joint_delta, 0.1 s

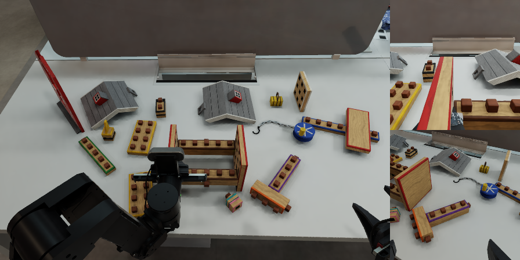R joints -40 39 35 -35 -61 -36, 239 -301 214, 84 44 -31, 46 -89 0, 74. L joints -41 121 42 77 -41 0, 425 87 106, 100 0 -2, 0 -100 -1, 16. Camera -1 -1 701, 64 4 -77, 2 -100 -3

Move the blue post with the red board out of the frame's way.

R500500500500499500501 L500496500504500498484
